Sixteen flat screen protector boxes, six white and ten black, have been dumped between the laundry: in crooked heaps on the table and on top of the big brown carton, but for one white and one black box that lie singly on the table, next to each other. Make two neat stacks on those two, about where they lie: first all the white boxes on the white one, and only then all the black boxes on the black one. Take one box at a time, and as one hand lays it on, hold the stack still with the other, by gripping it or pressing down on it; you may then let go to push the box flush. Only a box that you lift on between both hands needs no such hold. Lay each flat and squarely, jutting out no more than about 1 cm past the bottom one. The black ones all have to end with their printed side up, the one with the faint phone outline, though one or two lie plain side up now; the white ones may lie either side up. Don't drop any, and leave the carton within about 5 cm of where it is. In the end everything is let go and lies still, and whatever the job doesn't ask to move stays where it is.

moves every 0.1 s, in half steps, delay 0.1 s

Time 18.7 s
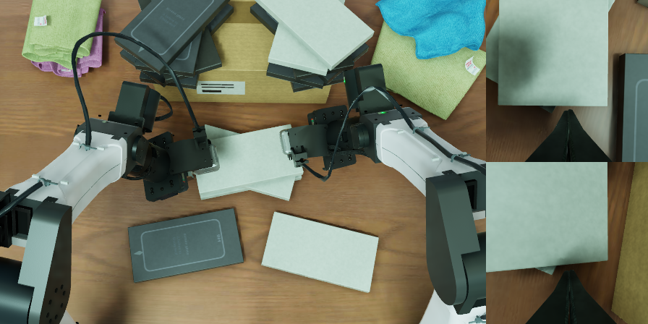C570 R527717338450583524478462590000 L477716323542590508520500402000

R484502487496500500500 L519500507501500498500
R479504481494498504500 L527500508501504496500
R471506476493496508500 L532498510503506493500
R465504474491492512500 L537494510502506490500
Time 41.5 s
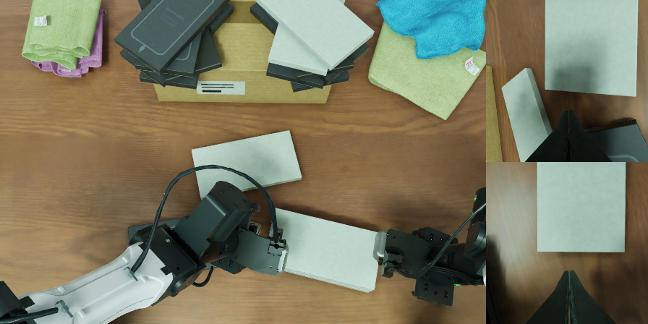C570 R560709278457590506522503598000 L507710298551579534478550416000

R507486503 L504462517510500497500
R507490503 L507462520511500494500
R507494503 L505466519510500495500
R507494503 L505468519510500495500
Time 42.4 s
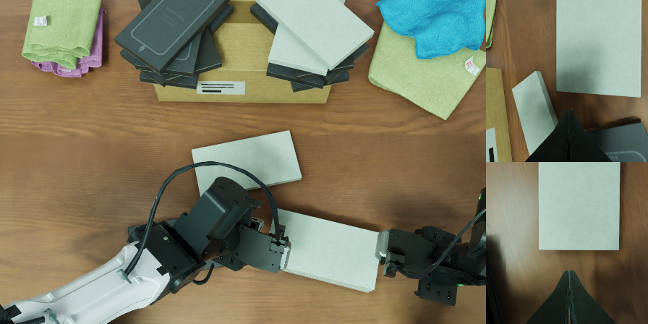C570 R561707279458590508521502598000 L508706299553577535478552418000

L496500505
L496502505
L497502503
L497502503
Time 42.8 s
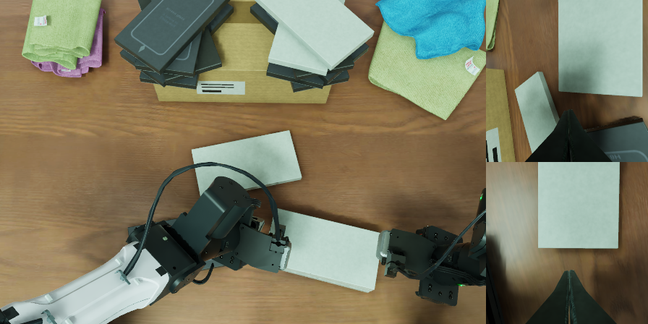C570 R561707279459591508521501598000 L508705299553577535477553418000

L497502503
hold
hold
hold
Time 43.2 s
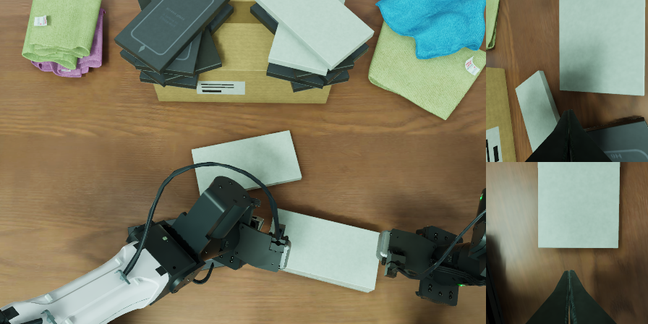C570 R561707279459591508521501598000 L508705299553577536478554419000

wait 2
R493498534504494500500 L483508515490494505500
R489494568513486499500 L471514532483488506500
R479492605520478497500 L460514549474482507500
R469490619522476500500 L458512552470482506500
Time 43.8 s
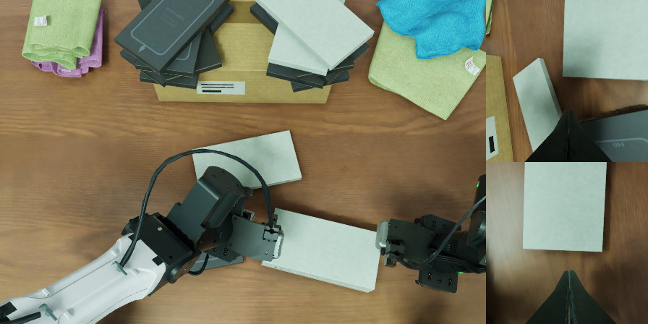C570 R561706286460591510516496599000 L503706304548580536482549415000

R452494625523474502500 L451510556463480501500
R438496626522474504500 L443508557460478497500
R421498622521474506500 L438506555460476493500
R410502617522474509500 L437506551459474490500
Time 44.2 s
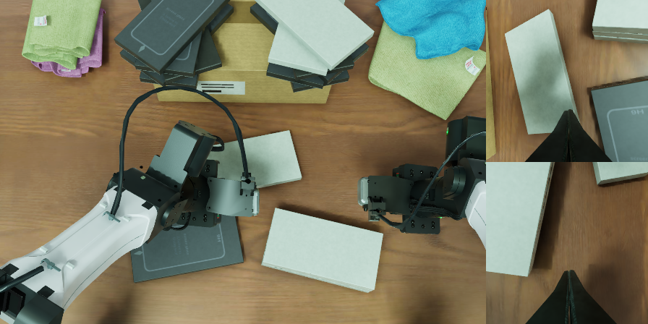C570 R556706308460590517499481598000 L490708315538589526496530405000

R396506608520474510500 L440504543460476487500
R389510599519474512500 L442506540461476485500
R392516580515478512500 L458510526470482484500
R400522564513480511500 L473516520478488485500
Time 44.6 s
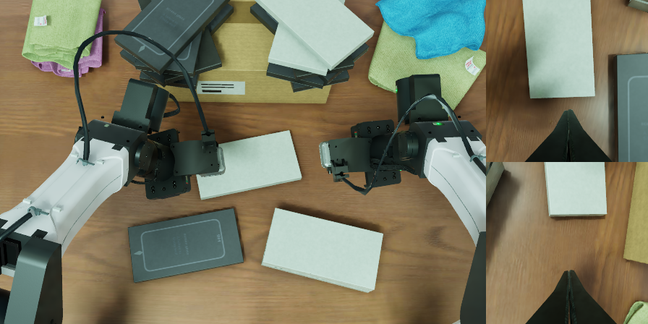C570 R542708328456587523484467593000 L476709323537592514515510402000

R425528538505486510500 L493522508484496487500
R448532518501492509500 L500524504487498489500
R468522505499496508500 L507518498490502492500
R475510499497498507500 L510510497494502493500
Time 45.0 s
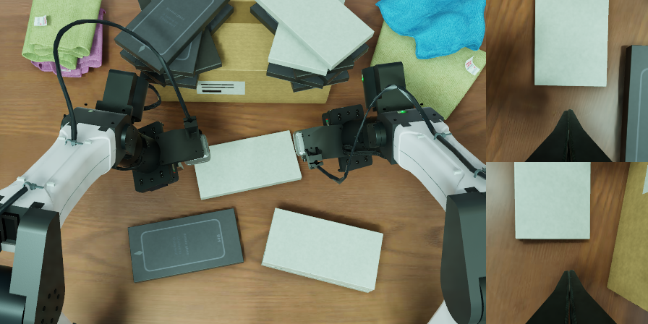C570 R533713336453585525478462590000 L472712325539591510521502402000

R477504493497498507500 L511506498496504494500
R477504493497498507500 L511506500496502494500
R477504493497498507500 L511506500496502494500
R477504493498498506500 L511506498496502494500
R482506491496498505500 L509504499498502495500
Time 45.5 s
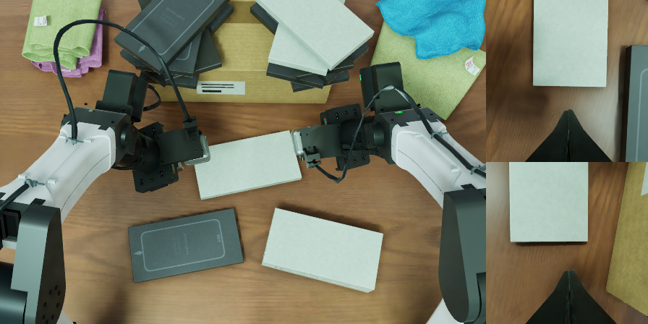C570 R532712336452584525478461590000 L473712325540591509521501402000

R490506492 L506502500
R496506494
R498504495
R500504496
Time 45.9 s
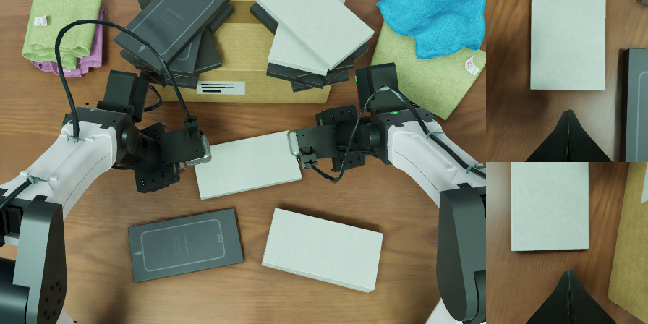C570 R530713336450583523479462590000 L474713325542590508520499402000

R501504496
R501504496
R501504496
R501504496
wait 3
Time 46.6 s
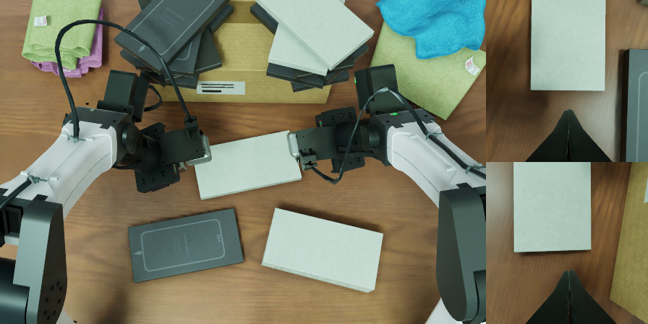C570 R530713335450583523479462590000 L474713325542590508520500402000

hold
R502518501 L499520497497500501500
R504532500 L498536495
R506540496 L496542488
R502536494 L497542480493500502500
R501528498 L499542476490500503500
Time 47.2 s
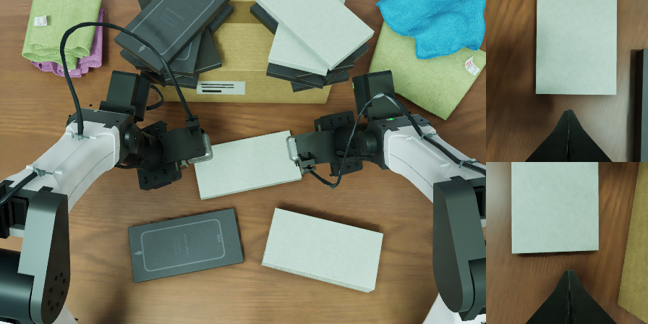C570 R530718335450583523479462590000 L474716327543590510520502402000

R498524499 L499540476490500503500
R499518497 L499534476493500502500
R497516497 L500530477493500502500
R496514499 L504530478493500502500
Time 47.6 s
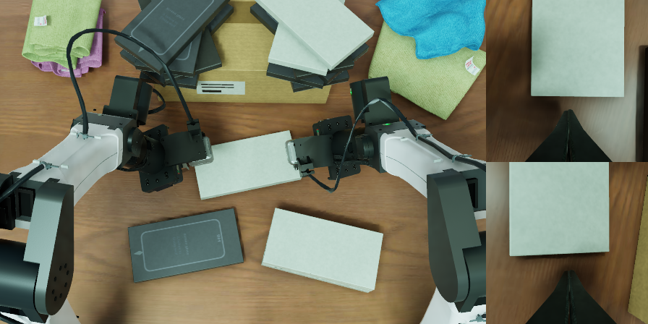C570 R530722335450583523479462590000 L474719328543590510520502402000

R496514500 L504528478493500502500
R492510499 L507524477492500503500
R490506498 L511520478490500503500
R494504500 L510518480493498502500
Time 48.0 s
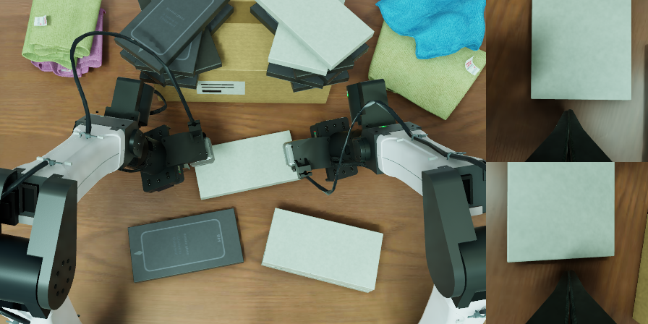C570 R528723335449583523478462590000 L475721328543590511519502402000

L505514482493498502500
R503504499 L503510482493496502500
L502510479493498502500
L502510479493498502500
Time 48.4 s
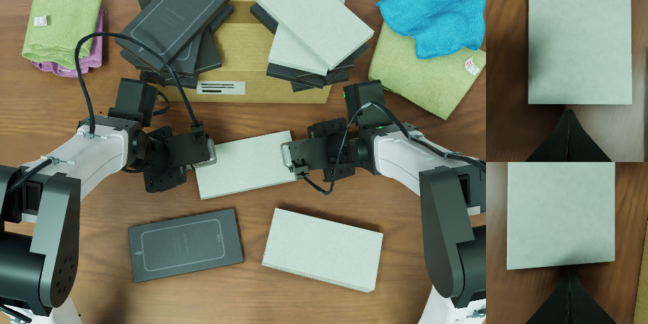C570 R528724335449583523478462590000 L475722328543590511519502402000

L502512479492498503500
L501510481493498502500
L499508487495498502500
L497506490
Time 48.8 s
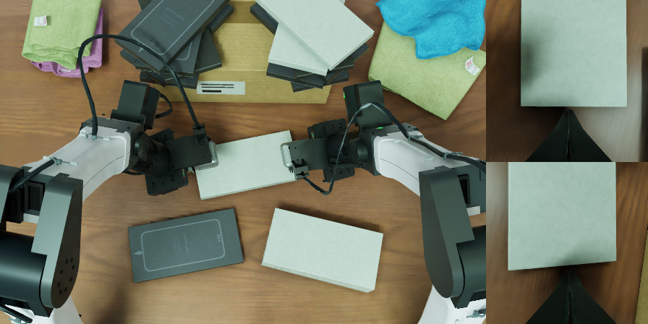C570 R528724334449583523479462590000 L476723327543590509519501402000

L498502495
hold
hold
hold
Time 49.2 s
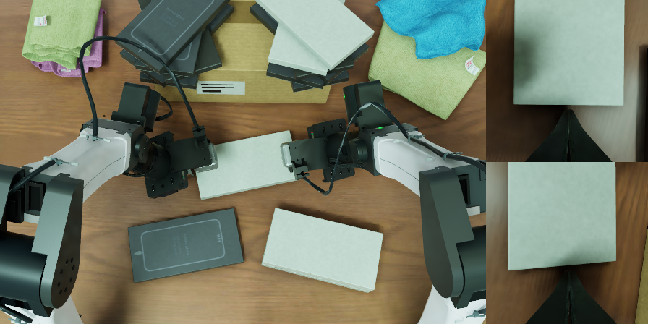C570 R528724334449583523479462590000 L476723326542590508520499402000

hold
R497500501 L504500501
R492498499500500500500 L508500501
R485498494499500502500 L516500504
R481500488497498503500 L520500510501500498500
R475500482495496507500 L525498514502502494500
R469500475494492510500 L530496518504502491500
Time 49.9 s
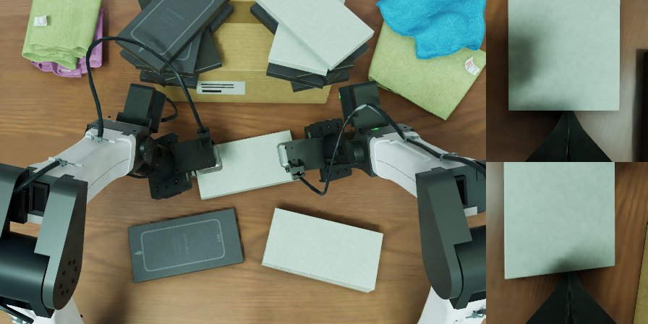C570 R526724335450583524479462590000 L477724325541591507519499402000

R463500473493490512500 L534492517505504487500
R460500470492488514500 L538490517506506485500
R460500470493488512500 L537488514505508487500
R460500470493488512500 L537486514503508486500
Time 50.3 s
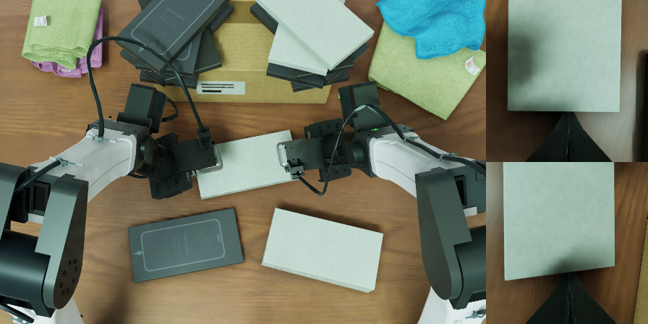C570 R526724335450583524479461590000 L477724325541591507520499402000

R458472482497488514500 L537462514506508485500
R455442493501488515500 L537438514508508486500
R464420494502490516500 L541416516510508485500
R472400500506492517500 L544396525515508484500
